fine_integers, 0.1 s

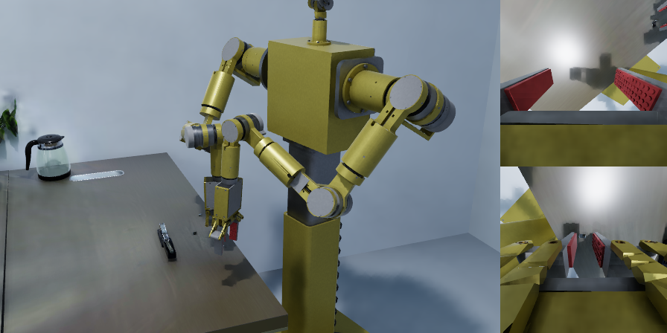R 300 -85 40, -4 -6 -100, 85 -53 0, 24. L 380 80 99, 3 -6 -100, -85 -53 0, 83. Base. Camera 1125 1329 872, -52 -78 -34, -83 55 0
30032,-8474,4007,27189,15057,-1017,2386,37996,7999,9923,27186,-14988,926,8300,0,0,0

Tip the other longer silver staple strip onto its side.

30096,-8311,3891,27197,15038,-1028,2640,37997,8016,9940,27192,-14992,919,8300,-1,0,-1
